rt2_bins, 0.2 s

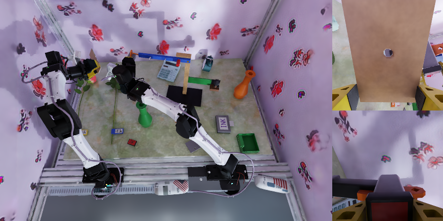R 487 165 282, 99 7 -13, 14 -20 97, 38. L 473 332 265, 57 -73 -38, -13 -54 83, 57. Camera -188 -22 942, 51 1 -86, -2 -100 -2

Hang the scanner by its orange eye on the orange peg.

0 128 128 128 128 128 128 188 128 128 128 128 128 128 129
